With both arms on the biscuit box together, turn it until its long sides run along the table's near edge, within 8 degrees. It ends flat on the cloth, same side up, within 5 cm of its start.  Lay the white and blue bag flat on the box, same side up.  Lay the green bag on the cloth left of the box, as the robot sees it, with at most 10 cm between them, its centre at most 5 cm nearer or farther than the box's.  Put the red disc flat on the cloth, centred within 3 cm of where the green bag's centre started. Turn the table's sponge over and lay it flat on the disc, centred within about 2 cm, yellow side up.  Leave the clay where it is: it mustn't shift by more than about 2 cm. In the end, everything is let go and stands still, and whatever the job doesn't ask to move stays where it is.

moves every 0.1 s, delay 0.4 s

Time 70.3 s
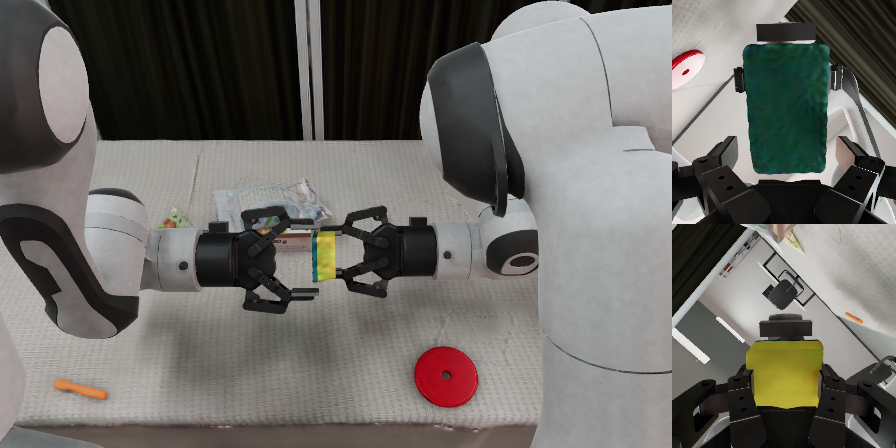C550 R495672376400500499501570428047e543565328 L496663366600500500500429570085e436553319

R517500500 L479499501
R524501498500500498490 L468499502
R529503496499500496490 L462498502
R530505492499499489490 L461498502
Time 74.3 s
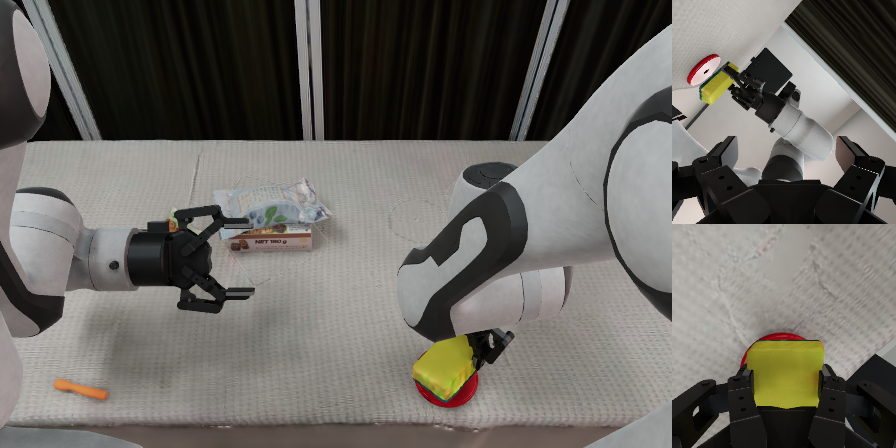C550 R547700348503599486572488432047e557545290 L474663366600500500500429570085e428554321

R496506506502503501490
R496504507502502501490
R496503507503502501490
R496503506503502501490
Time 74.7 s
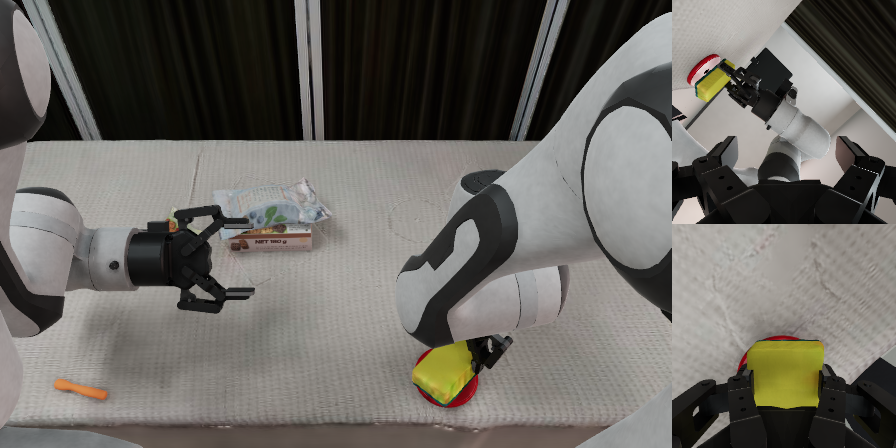C550 R547703348504599486572488431047e555545293 L474663366600500500500429570085e428554321

R497503505
R498503502
R499502501
hold
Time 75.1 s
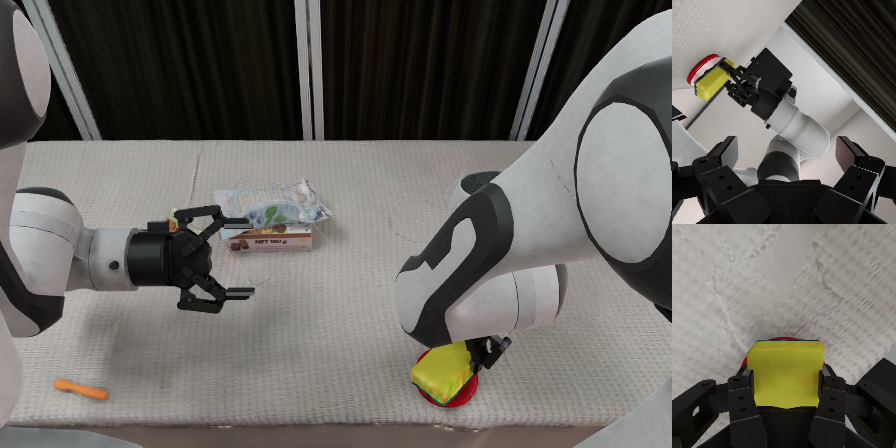C550 R547703348503599487571489430047e555546294 L474663366600500500500429570085e428554321

hold
hold
hold
hold
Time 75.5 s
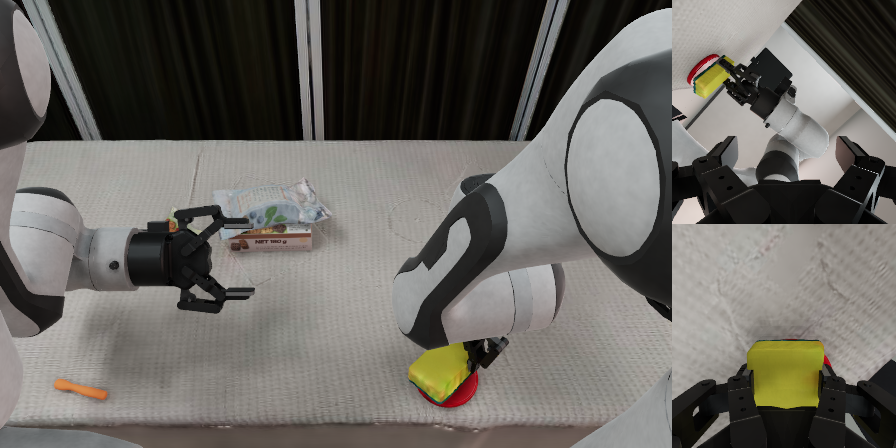C550 R546704349502599488570490429047e554546296 L474663366600500500500429570085e428554321

hold
R500499500500500500538
R500499500500500500538
R500499500500500500538
R500499499500500500529
R500499499500500500520
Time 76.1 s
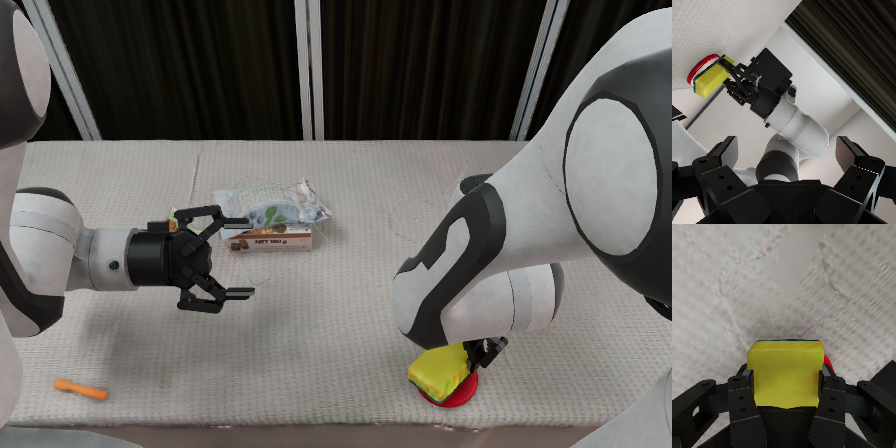C550 R546704349502599488570490430047e554546296 L474663366600500500500429570085e428554321

R500499499500500500511
hold
hold
hold
